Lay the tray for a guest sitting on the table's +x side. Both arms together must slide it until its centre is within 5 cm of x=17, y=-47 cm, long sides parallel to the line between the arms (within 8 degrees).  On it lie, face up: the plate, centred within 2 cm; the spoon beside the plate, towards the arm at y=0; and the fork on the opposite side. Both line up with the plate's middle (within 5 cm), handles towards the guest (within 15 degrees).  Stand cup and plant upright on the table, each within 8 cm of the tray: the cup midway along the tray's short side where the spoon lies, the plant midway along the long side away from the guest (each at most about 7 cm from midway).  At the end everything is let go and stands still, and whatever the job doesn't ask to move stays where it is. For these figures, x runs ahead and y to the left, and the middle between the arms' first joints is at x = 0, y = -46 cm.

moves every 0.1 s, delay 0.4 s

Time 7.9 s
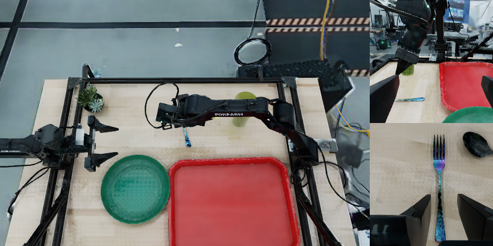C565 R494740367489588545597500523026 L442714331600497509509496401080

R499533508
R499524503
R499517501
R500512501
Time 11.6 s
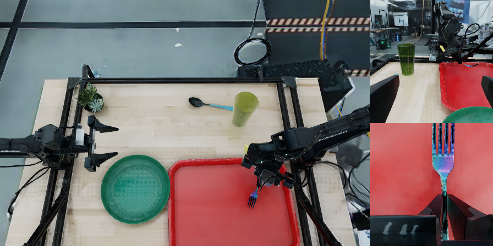C565 R563753303482589457407500538005 L442715331600497509509496401080

R506519494500496500496
R503515498
R502511499
R501506500
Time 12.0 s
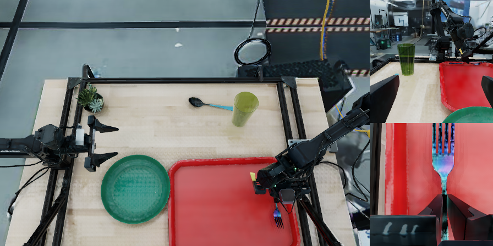C565 R577758292501589454400500497005 L442715331600497509509496401080

hold
hold
hold
R500500500500500500515 L499507501494503509495
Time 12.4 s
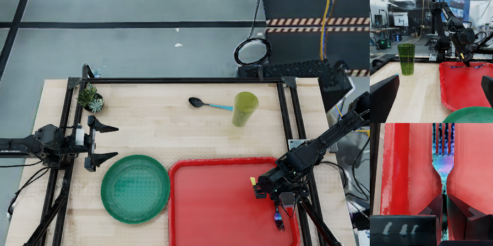C565 R578763290502589454400500495005 L442715331600497509509496401080

R500499500500500499515 L497514503488505518495
R500499500500500500512 L495522505481506529488
L494528505478507535491
R500484501 L493529505476506538485
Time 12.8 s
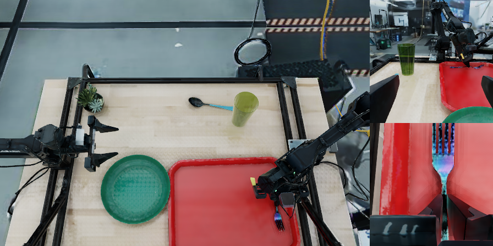C565 R578764290502589454400500495006 L442715331600499509509495401079

R499469503501501500500 L493530504475506538490
R489460518502506500500 L492529506476503539485
R480460533504510501500 L491529506476502540490
R473461543505513502506 L491527505479502538486
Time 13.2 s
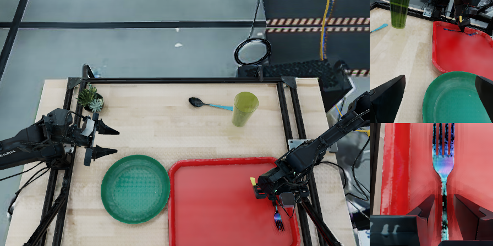C565 R578762290502589453400499495018 L439724333592540496508471405066

R472463546505513502506 L491525506481501536491
R472464549505514503506 L493519504485501529491
R474466550505515503500 L494515503489501523495
R480469554504516503500 L497508502495500512500
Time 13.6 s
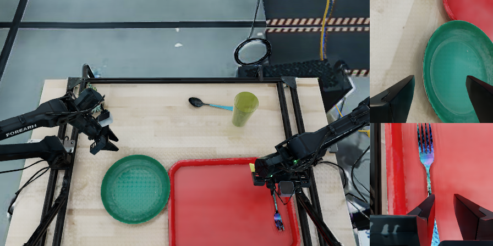C565 R572747299497590457400499505019 L436736335557576471527448419048

R485471557504517504500 L499503501498500504500
R492474561504517505500
R497477562503517505500
R503481564502517505500
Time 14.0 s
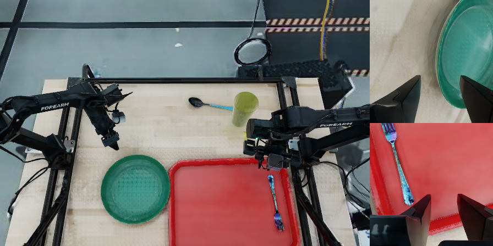C565 R561733319485592464403494525026 L433743336527584454546447429037

R507483563502517506500
R510487559501516505500
R511489555500514505500
R510492543500511505500
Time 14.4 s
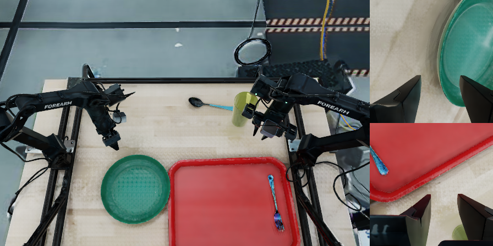C565 R557723344472592474413487547026 L433743336525584453547447430037

R508494533500509504500
R504497517500504502500
R501499505
hold
